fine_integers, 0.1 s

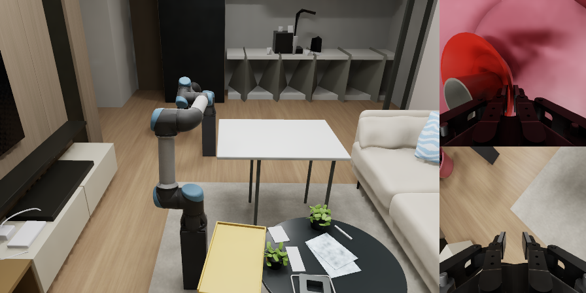R -106 -160 -199, -8 48 -87, 62 -66 -42, 24. L -488 1474 -976, -48 -17 -86, 82 26 -51, 8. Camera 172 -2320 619, -2 89 -45, 100 2 0
-10571,-16031,-19898,-24795,-8982,-1256,2396,-48809,147386,-97599,-16338,-22364,6363,786

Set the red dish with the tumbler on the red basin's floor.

-10575,-16040,-19881,-24790,-9008,-1260,2411,-48881,147380,-99193,-16349,-22356,6380,0
